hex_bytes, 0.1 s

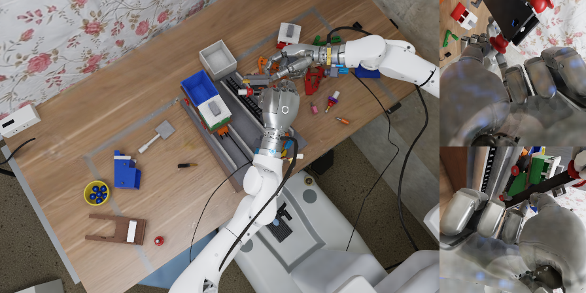R 150 972 456, -70 27 -67, 37 -67 -65, 4, tips -54 -155 231, -54 -167 233, -29 -143 139, -8 -143 134, 11 -149 126. L 170 931 397, -16 68 72, 3 -72 69, 11, tips -59 157 217, -60 178 220, -33 153 124, -12 156 120, 8 161 112. Camera 1205, 0 97 24, 100 0 0

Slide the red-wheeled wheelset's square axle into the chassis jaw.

800800800800800800FFF8008008008008008008008008008008008008008008008158117F67F180D801FFF800800800800800800800800800800800800800800800
